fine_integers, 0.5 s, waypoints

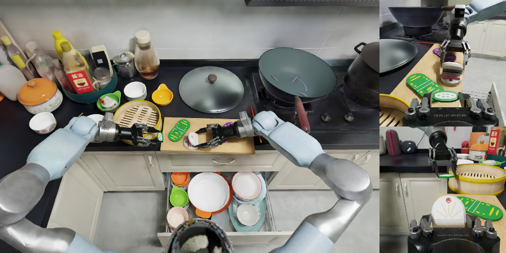R 528 -10 50, -4 93 -36, 100 4 0, 66. L 521 143 84, 20 -86 -46, -97 -22 1, 50. Camera 2 18 891, 58 0 -82, 0 -100 0
52770,-1041,5006,-14403,-14972,-9856,6571,52125,14252,8397,17563,-13930,10604,5018

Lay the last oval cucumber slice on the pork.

52792,-1063,5016,-14417,-14956,-9868,2434,52489,8507,7628,16274,-14875,10012,812
